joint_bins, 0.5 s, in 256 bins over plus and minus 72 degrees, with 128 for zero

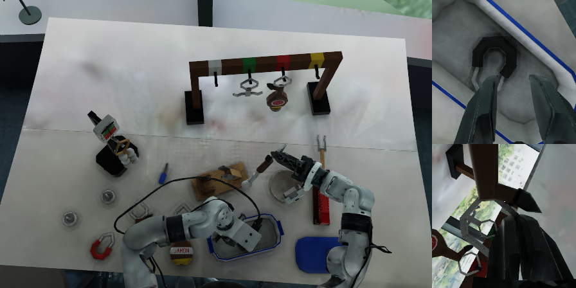R joints -75 -53 40 55 -74 -63 -37, 415 -109 216, 51 84 -18, -31 38 87, 5. L joints -80 33 -70 -6 -16 38 -71, 227 -29 62, -24 -35 -90, -83 56 1, 28. Camera 73 27 1132, 37 1 -93, 6 -100 1

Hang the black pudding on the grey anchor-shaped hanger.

128 128 128 128 128 128 128 0 132 125 125 129 130 127 132 83
